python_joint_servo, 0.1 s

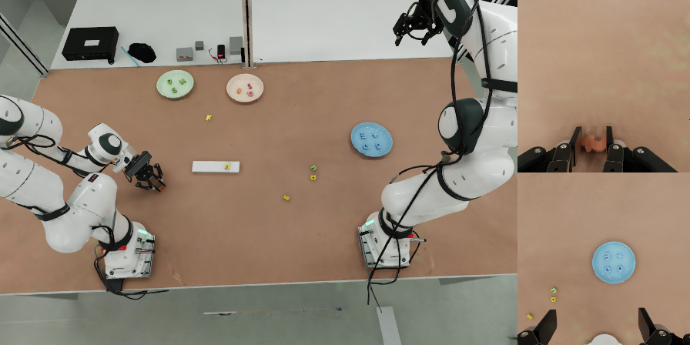R joints 0 -7 -3 -91 1 81 -2, 493 -544 523, -4 2 -100, 0 -100 -2, 89. L joints 69 27 -57 -160 -10 141 146, 227 424 17, -44 -56 -70, -79 61 0, 30. Camera -311 2 1197, 45 -2 -89, -4 -100 0
right.servo_j([0.000, -0.117, -0.052, -1.581, 0.016, 1.417, -0.040])
right.gripper.move(0.089)
left.servo_j([1.204, 0.475, -0.987, -2.788, -0.169, 2.457, 2.547])
left.gripper.move(0.030)

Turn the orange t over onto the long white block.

left.servo_j([1.238, 0.436, -1.037, -2.794, -0.192, 2.428, 2.554])
left.gripper.move(0.000)
